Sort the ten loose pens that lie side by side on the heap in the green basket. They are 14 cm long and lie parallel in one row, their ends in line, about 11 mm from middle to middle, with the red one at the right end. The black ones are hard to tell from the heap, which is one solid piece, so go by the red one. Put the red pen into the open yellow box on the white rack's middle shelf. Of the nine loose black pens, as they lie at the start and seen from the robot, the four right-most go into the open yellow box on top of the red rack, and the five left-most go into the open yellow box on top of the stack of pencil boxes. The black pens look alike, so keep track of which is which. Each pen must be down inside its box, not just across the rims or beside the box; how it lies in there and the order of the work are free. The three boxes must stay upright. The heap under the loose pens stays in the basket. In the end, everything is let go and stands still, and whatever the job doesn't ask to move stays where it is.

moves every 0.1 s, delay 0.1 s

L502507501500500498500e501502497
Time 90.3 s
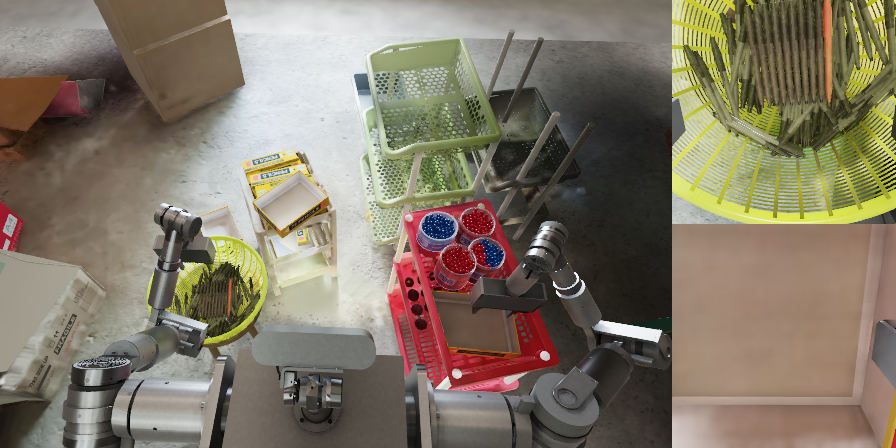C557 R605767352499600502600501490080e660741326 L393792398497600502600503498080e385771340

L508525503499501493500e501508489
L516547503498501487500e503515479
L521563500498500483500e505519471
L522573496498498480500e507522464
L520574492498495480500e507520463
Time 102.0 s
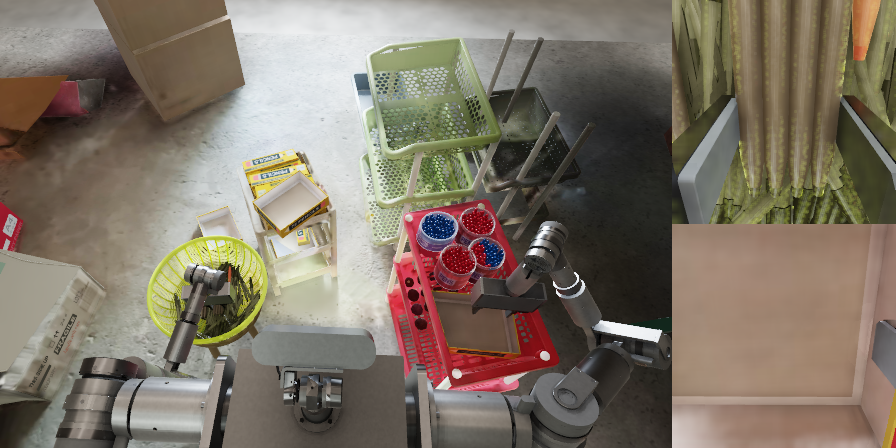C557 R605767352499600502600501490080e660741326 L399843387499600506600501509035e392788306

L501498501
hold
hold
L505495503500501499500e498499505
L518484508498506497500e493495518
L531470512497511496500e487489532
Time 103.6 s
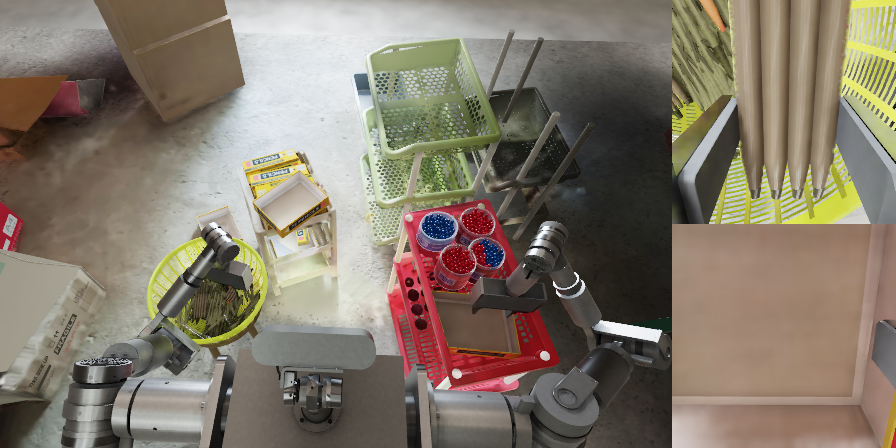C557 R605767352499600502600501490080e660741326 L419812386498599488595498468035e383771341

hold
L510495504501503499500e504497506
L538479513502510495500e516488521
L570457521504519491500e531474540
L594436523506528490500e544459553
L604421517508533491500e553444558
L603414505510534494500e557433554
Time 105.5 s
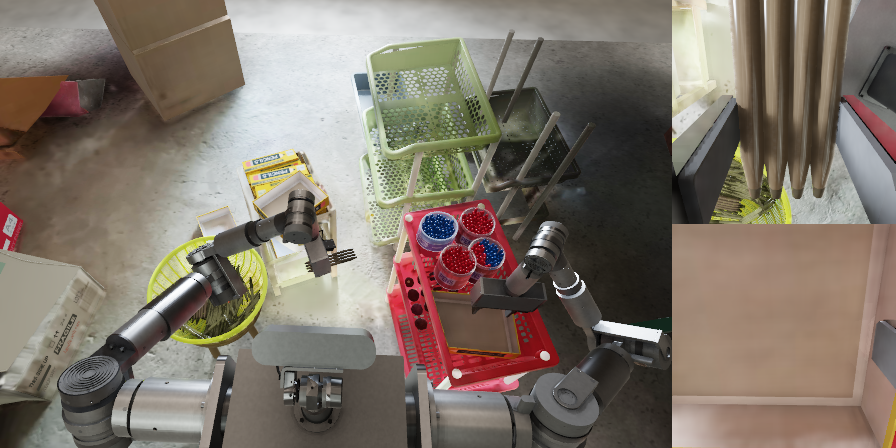C557 R604766352498600502600502494080e661740326 L490755383507600502533500406035e422725372

R495492496500485506500e507496494
R495489495501482508500e509496492
R493487495502479509500e510495490
R493485494502478510500e511494490
R493482493503477511500e512494489
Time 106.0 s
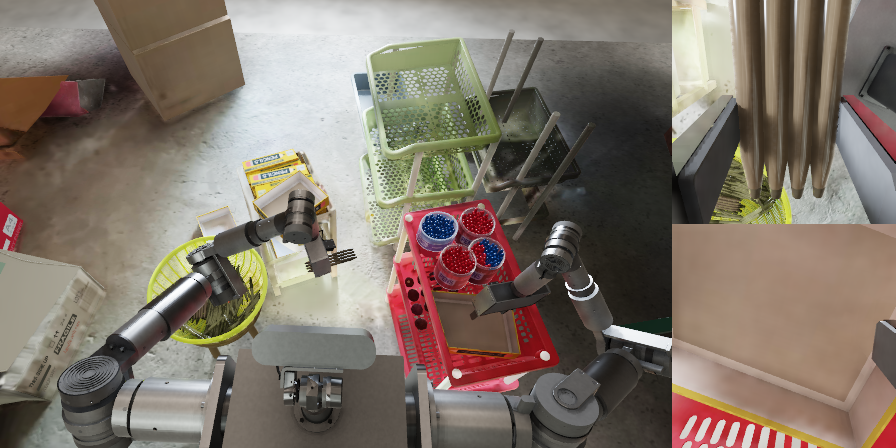C557 R600761349482598501593517533080e665738322 L490755383507600502533500406035e422725372

R493481493505478511500e511493489
R493480493506479510500e511493489
R494481493506481510500e510494490
R494481494506483509500e509495490
R496484495506486507500e507495492
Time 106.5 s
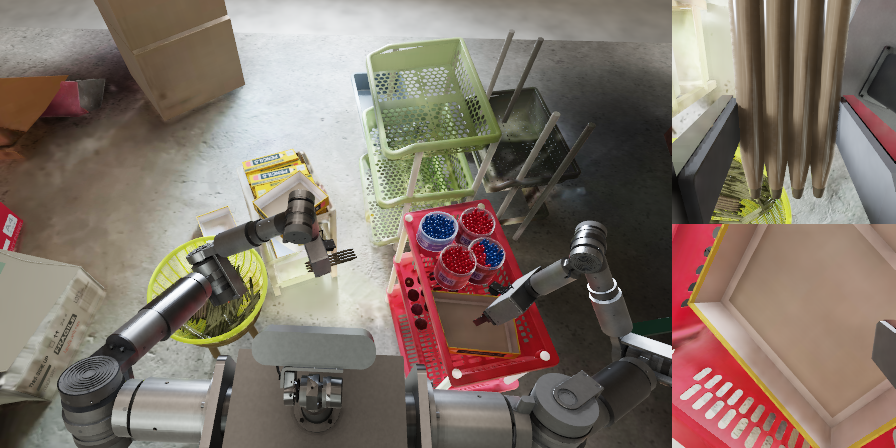C557 R595750345463593500568527568080e669735317 L490755383507600502533500406035e422725372

R497488497505490506500e506497493
R499493498502495503500e503498496
R500498499e501499499
hold
hold
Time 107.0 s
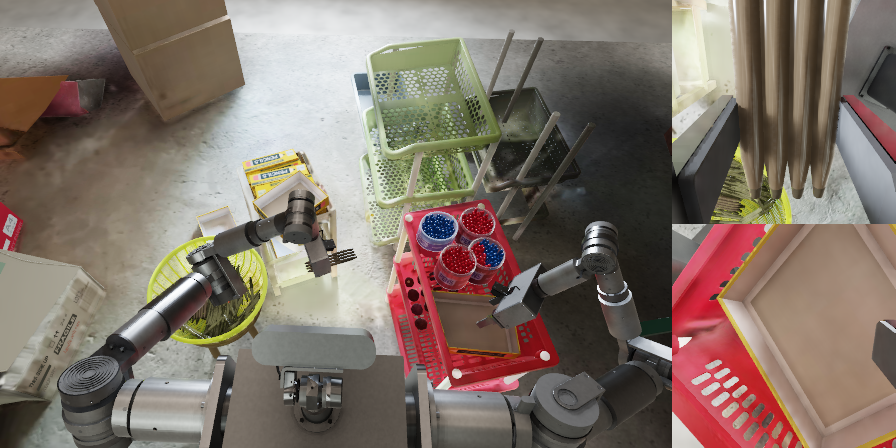C557 R594747344458591500559527576080e670734316 L490755383507600502533500406035e422725372

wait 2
R498499503501499501500e499501501
R493498512502496502500e493504508
R484497523504494504500e485507519
R474495532506491506500e476511527
R466495538507488506500e467513535
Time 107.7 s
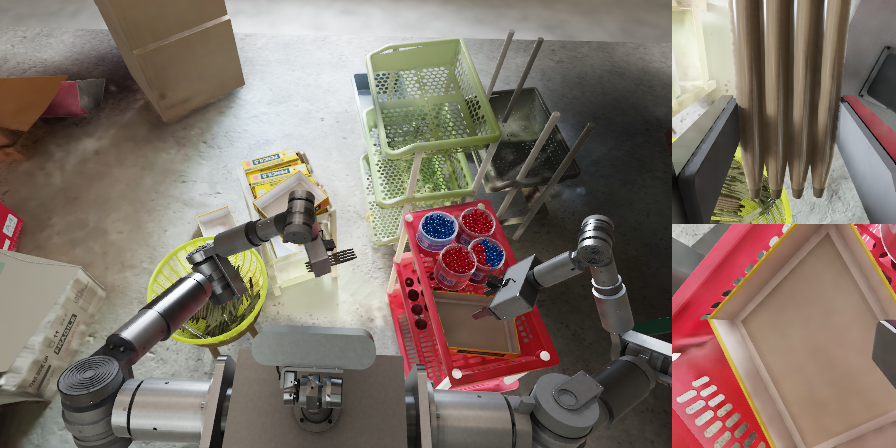C557 R589745354454589502551524583080e664737322 L490755383507600502533500406035e422725372

R457496544508486507500e457514540
R449497545508485508500e450515540
R442498544507484507500e442514541
R435501541507482506500e434512539
R430504536507481506500e430511534
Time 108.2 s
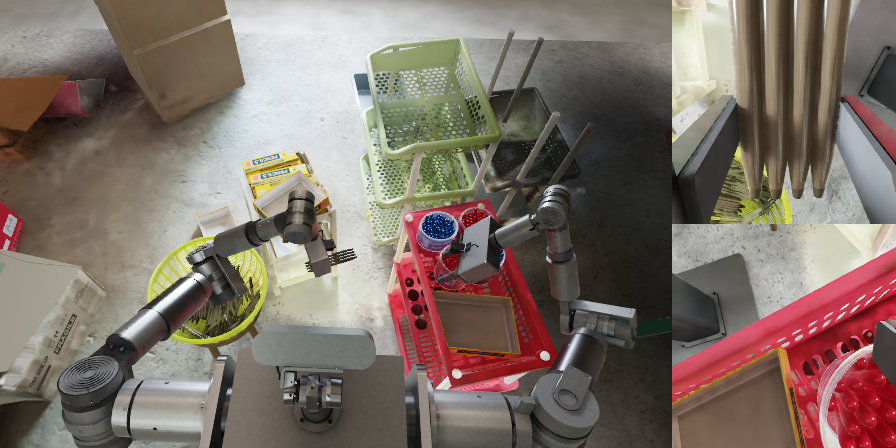C557 R564745380443582502523514596080e640743342 L490755383507600502533500406035e422725372

R425508528506481505500e426509528
R423511519505481503500e425506523
R424512510504480502500e427503517
R428513502504481501500e431501510
R435514496503483500500e437500505
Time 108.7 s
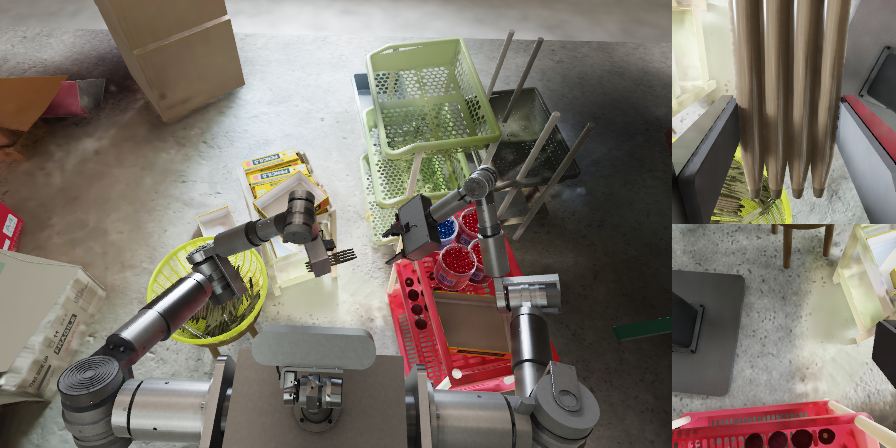C557 R528751392442581490488503599080e606746354 L490755383507600502533500406035e422725372

R443512490502484500500e446498501
R453510488502486500500e455497499
R465508489501490499500e466498498
R478504492500494499500e480498498
R490501496e492499499
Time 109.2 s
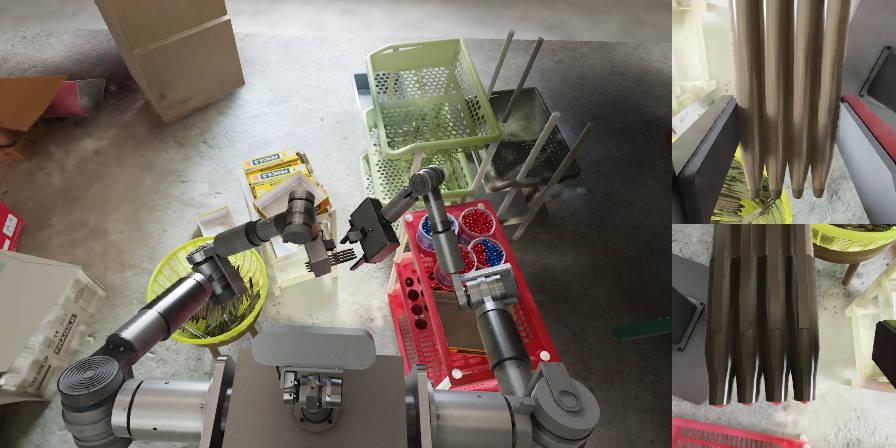C557 R507756389446582481467500594080e585746356 L490755383507600502533500406035e422725372

hold
hold
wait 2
R501500499500500500495
R501500498500500501495
R501500498500500500494
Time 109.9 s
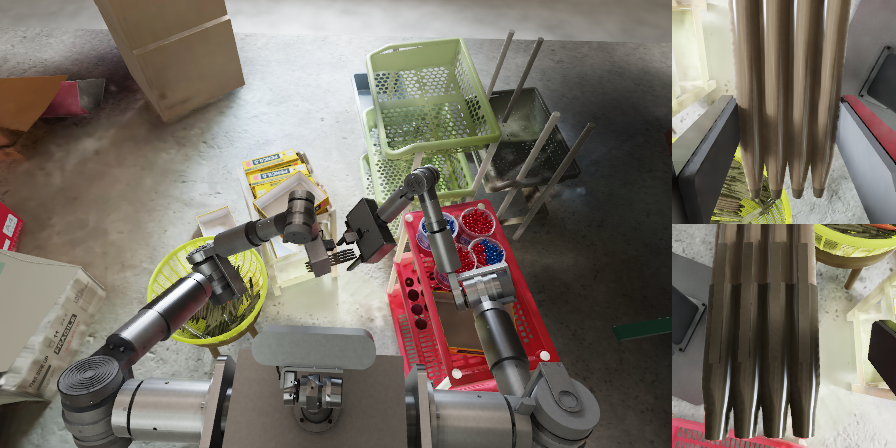C557 R506756389446582481466500594075e583745356 L490755383507600502533500406035e422725372

R501501499500500500494
R500500500500500500494e493504496
R500500500500501500494e493503496
R498499499500501501494
R500500499500500500494
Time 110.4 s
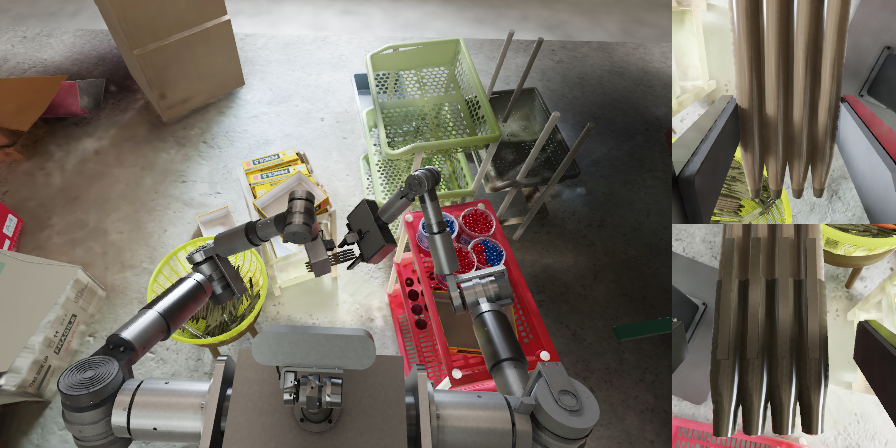C557 R507757388446582481467500594062e582746355 L490755383507600502533500406035e422725372

R500500500500500500494
R500500500500500500494
R500500500500500500494
R500500500500500500494
R500500500500500500494
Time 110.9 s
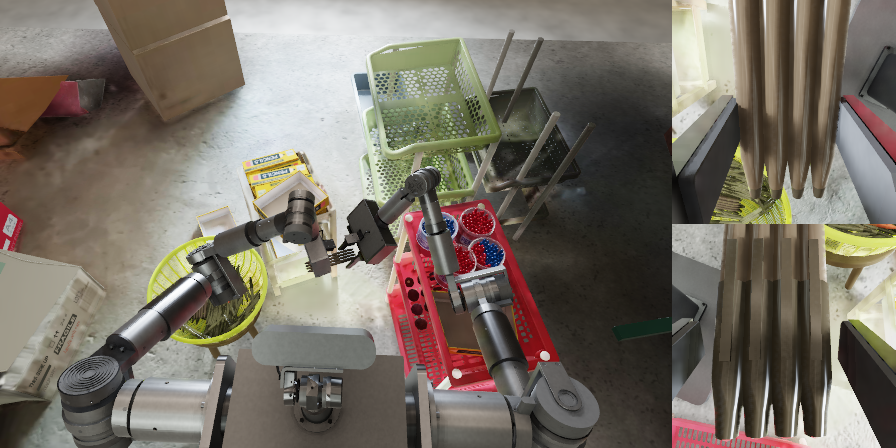C557 R507757388446582481467500594050e582747355 L490755383507600502533500406035e422725372

R500500500500500500494
R500500500500500500494
R500500500500500500494
R500500500500500500494
R500500500500500500494
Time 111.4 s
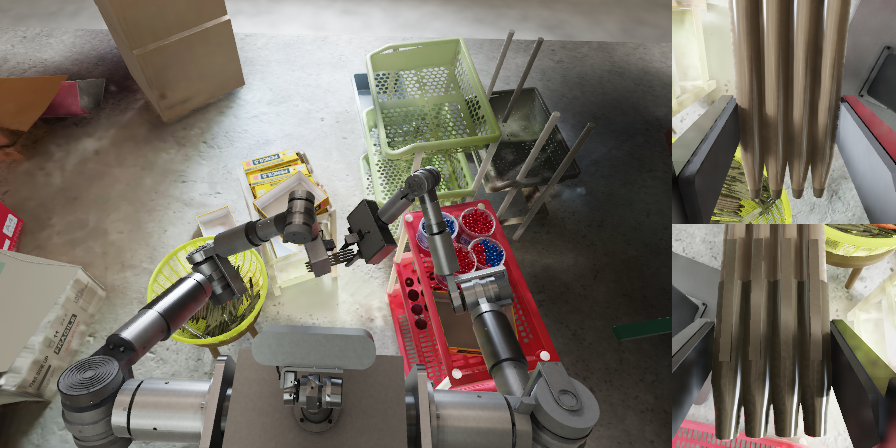C557 R507757388446582481467500594038e582747355 L490755383507600502533500406035e422725372

R500500500500500500494
R500500500500500500494
R500500500500500500495
R500500500500500500495
R500500500500500500507
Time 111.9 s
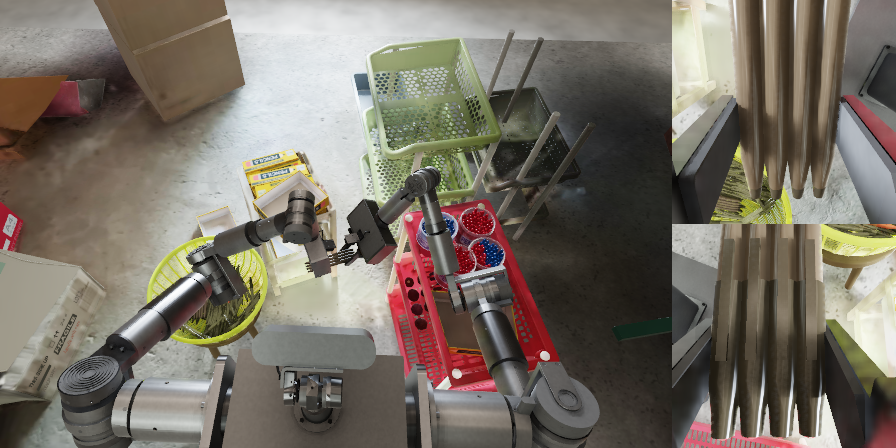C557 R507757388446582481467500594035e582747355 L490755383507600502533500406035e422725372

hold
hold
hold
L500500500500500500540
L500500500500500500540
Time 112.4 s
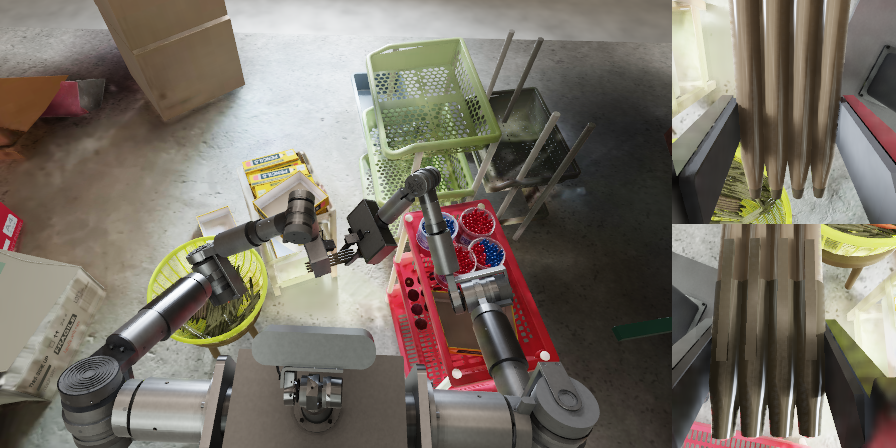C557 R507757388446582481467500594035e582747355 L490755383507600502533500406052e422725372

L500500500500500500527
L500500500500500500506
hold
hold
hold
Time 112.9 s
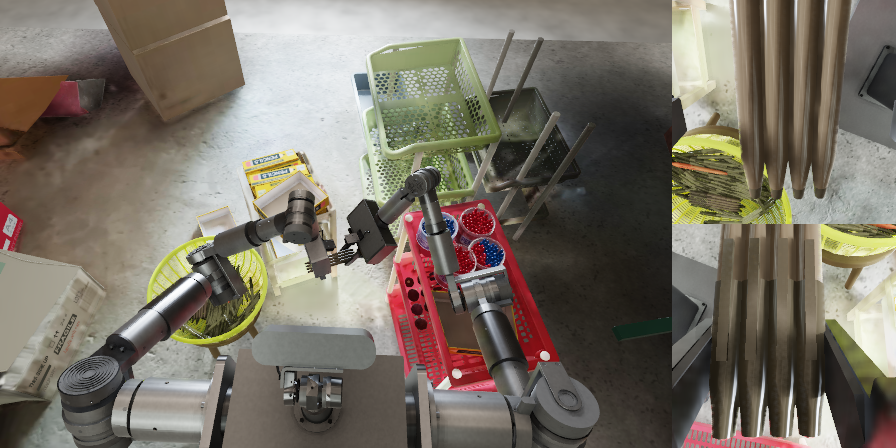C557 R507757388446582481467500594035e584747355 L490755383507600502533500406079e422725372

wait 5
R504499502e504500501
R515497506500502501500e515501502
R529495510501504503500e529504502
R544494514502506503500e544505501
R558493514502508503500e557504499
R568492511503508503500e567503495
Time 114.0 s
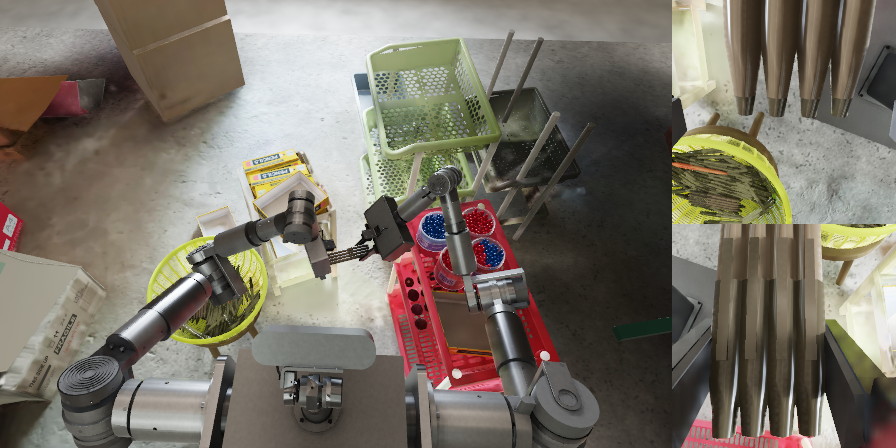C557 R523753391440579486473496596035e600747353 L490755383507600502533500406079e422725372

R578491505503508502500e576502488
R582490496503509501500e580498481
R585491488502509500500e584496473
R583491478502507499500e582492465
R580491468501507498500e580488457
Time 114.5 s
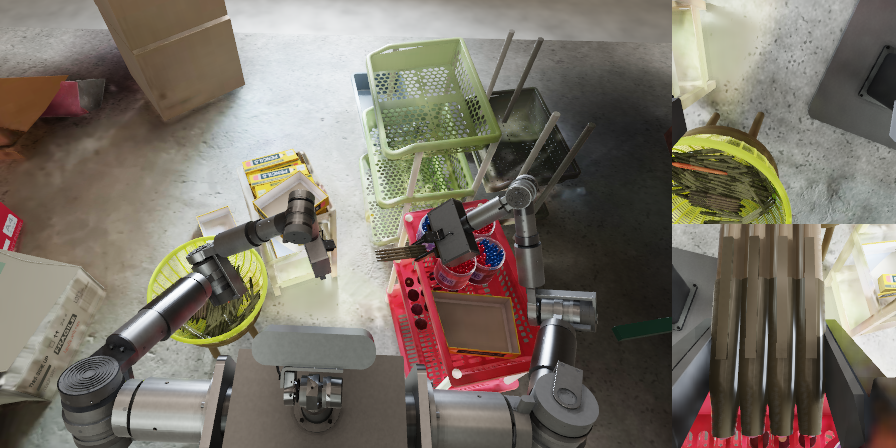C557 R563746384436577497485491598034e637746341 L490755383507600502533500406079e422725372

R573492460500507497500e575485451
R565493455498505497500e566482448
R557495453497505496500e558480446
R547496453497505496500e547480448
R538496456497504496500e537481452
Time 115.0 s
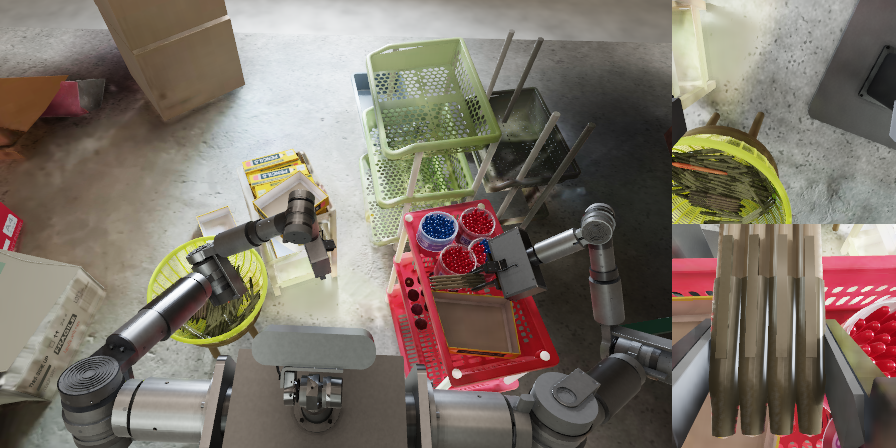C557 R592742358440580499492495600034e667738317 L490755383507600502533500406079e422725372

R528498463496503496500e528483461
R519498472497502497500e519487471
R512499484e511492481
R505500494e504497492
hold
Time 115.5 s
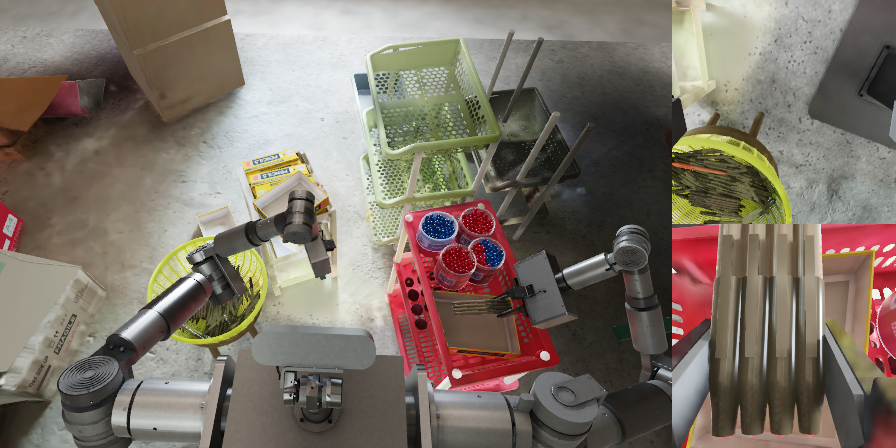C557 R600741346443582498495500600034e677732302 L490755383507600502533500406079e422725372

hold
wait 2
R500507503e499503498
R500527510e498512490
R502553514499499500500e497520481
R505572509499498499500e496525473
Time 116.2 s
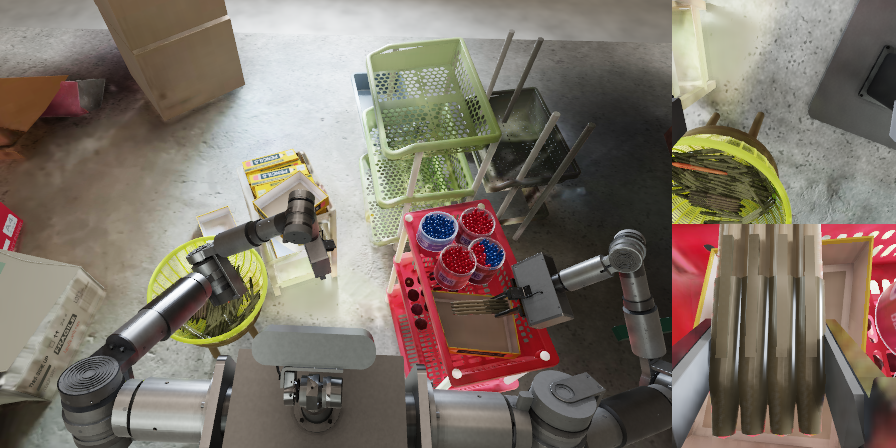C557 R601752350443582499494497600034e677736297 L490755383507600502533500406079e422725372

R509581501498497497500e495525469
R510573494497497496500e496519472
R507548491498498497500e497512481
R502519494e499505491
R500504498
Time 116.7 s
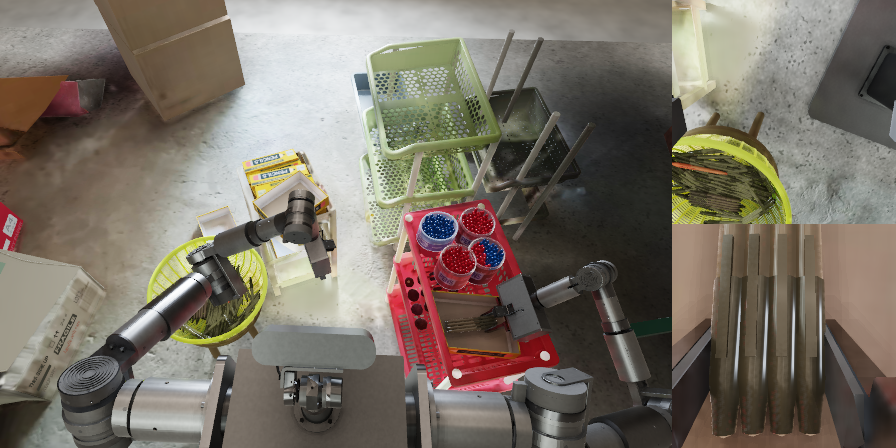C557 R605782349448585495490500600034e675744286 L490755383507600502533500406079e422725372

hold
hold
hold
R500500500500500500518
R500500500500500500518
R500500500499500500505
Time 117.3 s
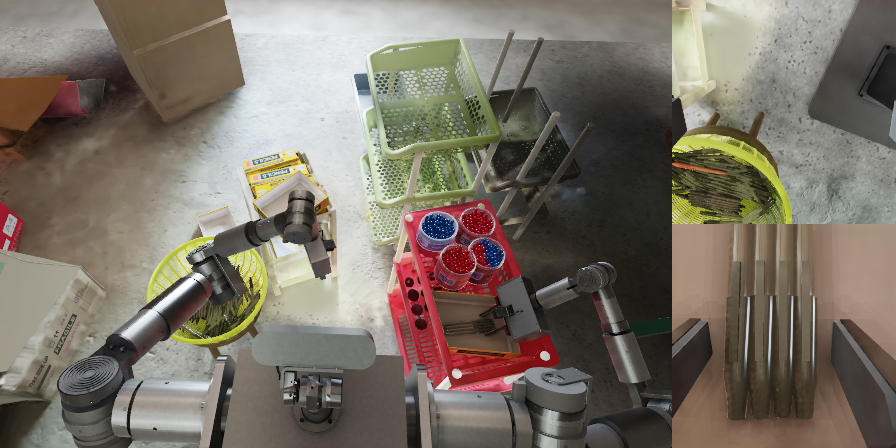C557 R605782349448585495490500600049e675744286 L490755383507600502533500406079e422725372

hold
hold
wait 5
R497486500e500498505
R493456498500500501500e500493518
R494436496e499489528
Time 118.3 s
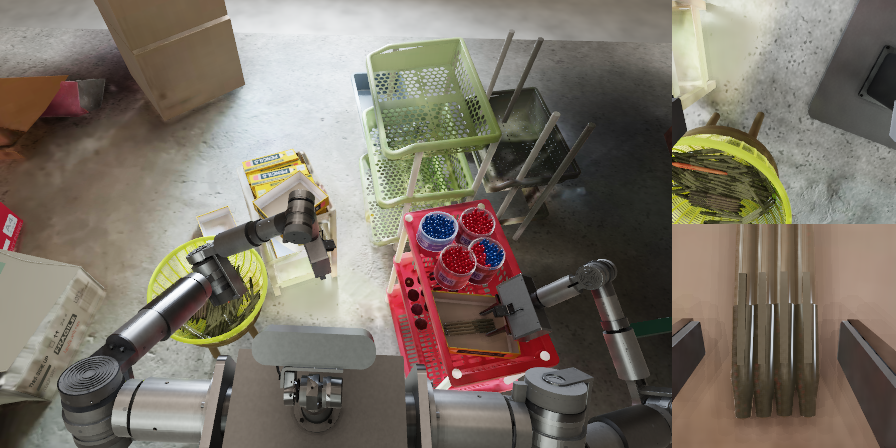C557 R604777349447585494491502600052e675744288 L490755383507600502533500406079e422725372

R498448497e499490524
R499477501e500494511
R500495502
hold
hold
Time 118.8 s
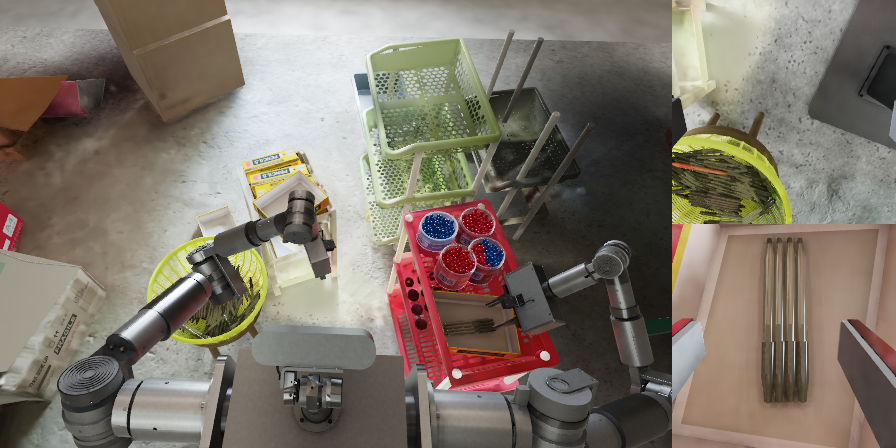C557 R603760348447584494490500600052e675741296 L490755383507600502533500406079e421728371

hold
L496505504499498499500e496507498
L486520513496492494500e484528493
L469541521493484490500e468554482
L448563525492476490500e456572469
L427579522491472492500e449578455
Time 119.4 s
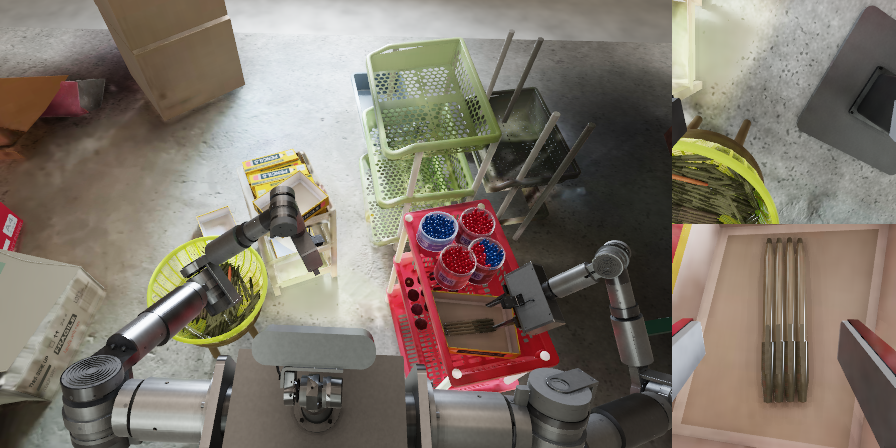C557 R603760348447584495490500600052e675741296 L479770392518598498553489416079e410743364

L411586513492470496500e447574443
L407582501493472500500e452561440
L418568490494478502500e462545446
L445542490497486503500e476525465
L477518493498495502500e490510485
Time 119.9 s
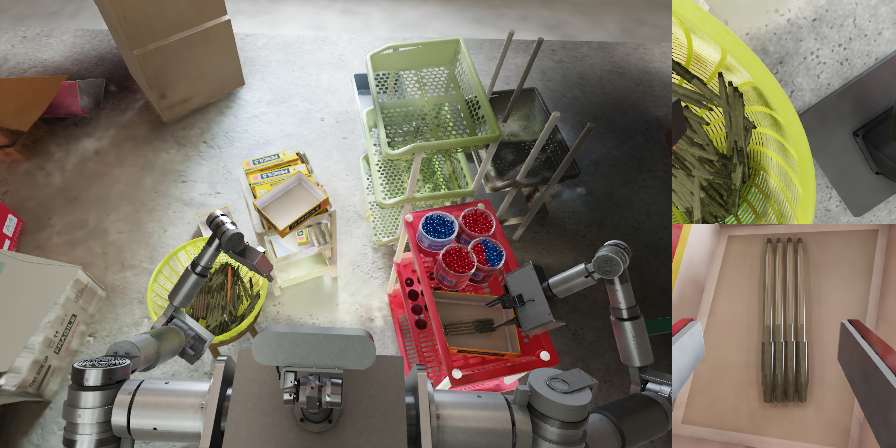C557 R603760348447584495490500600052e675741296 L437805397520598498583482448079e390770343

L495504497
L500500500
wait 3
L493508504501496499500e498505492
L471529512503484499500e496516475
L438556513503470502500e493527453
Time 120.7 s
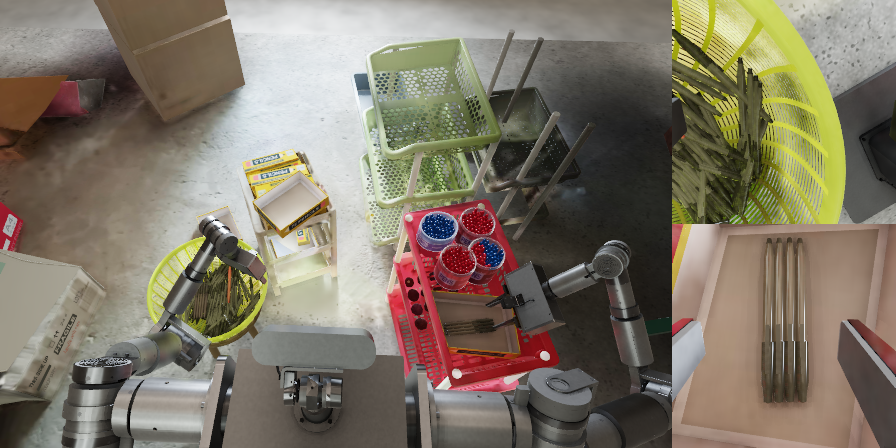C557 R603760348447584495490500600052e675741296 L432810400521598503588482456079e386775334

L407574501503464506500e492530439
L388576484503465510500e492527433
L393565469501472513500e494519441
L427541470499483510500e497511461
L472518483498493503500e498504484
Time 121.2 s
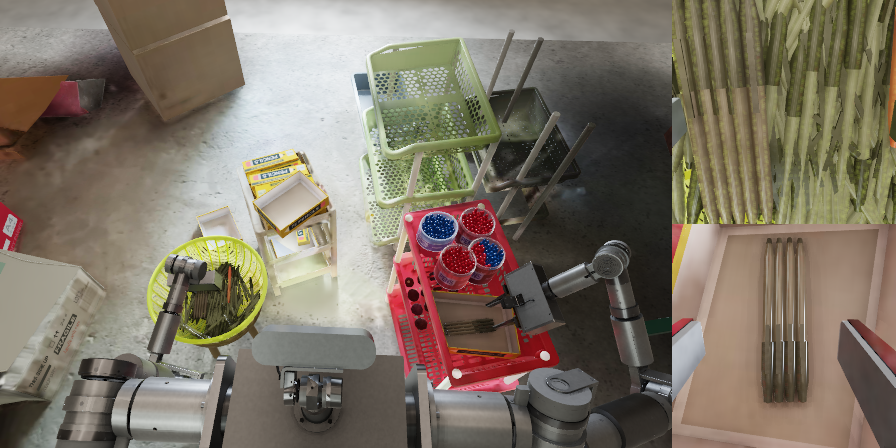C557 R603760348447584495490500600052e675741296 L383842396499599515600500508079e383786310

L494504495
hold
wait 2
L498505500500500500495
L496509499500500500495
L497507498500500500494
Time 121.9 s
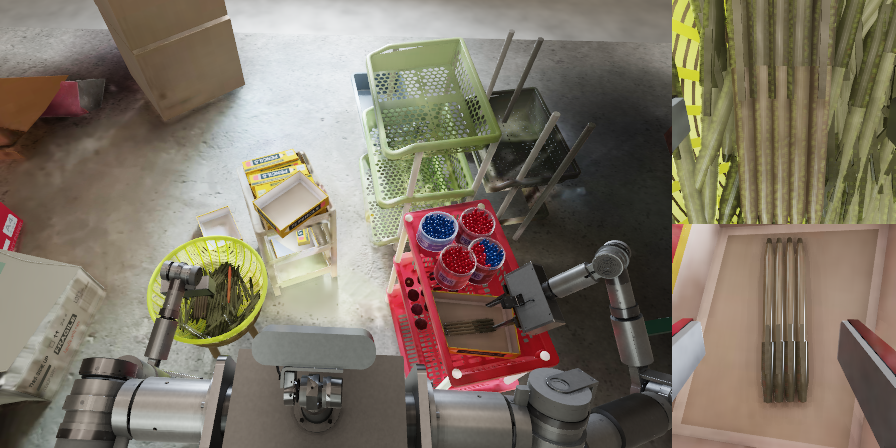C557 R603760348447584495490500600052e675741296 L381844396499599516600500509075e382786306

L498507498500500500494
L499508499500500500494
L499506499500500501494
L499503499500500501494
L501503499
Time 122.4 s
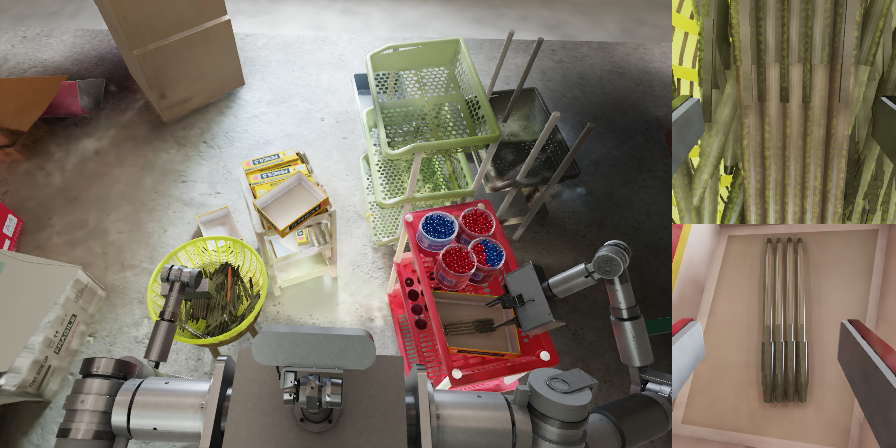C557 R603760348447584495490500600052e675741296 L380847396498599516600500509062e382787305

L501503500
L501503500
L500502500500500500495
L500501500499500500495
L500500500500500500494
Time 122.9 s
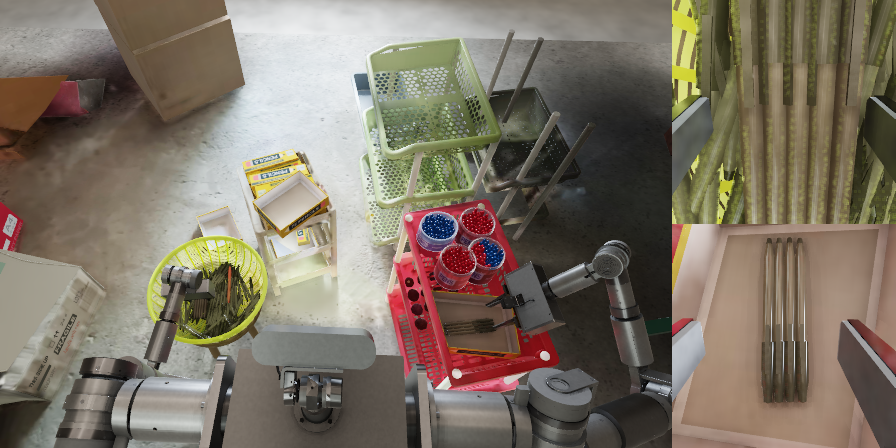C557 R603760348447584495490500600052e675741296 L380848395498599515600501509057e382787305

L500500500500500500494
L500500500500500500494
L500500500500500500494
L500500500500500500494
L500500500500500500494
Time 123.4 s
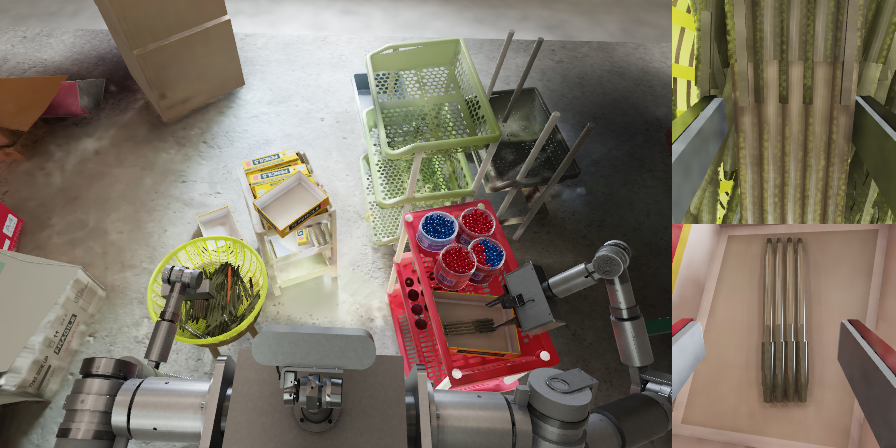C557 R603760348447584495490500600052e675741296 L380848395498599515600501509044e382787305

L500500500500500500494
L500500500500500500494
L500500500500500500495
L500500500500500500495
L500496500500500500507
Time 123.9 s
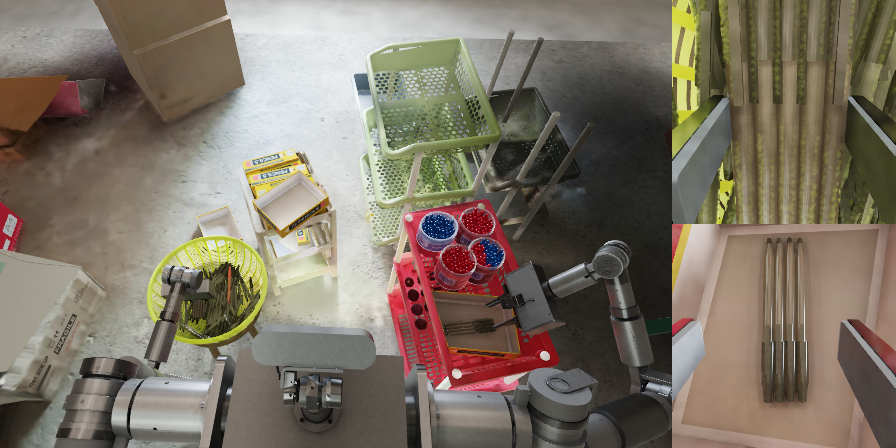C557 R603760348447584495490500600052e675741296 L380848395498599515600501509041e382787305

L500493500
L500490500
L500488501
L500488501
L500488501
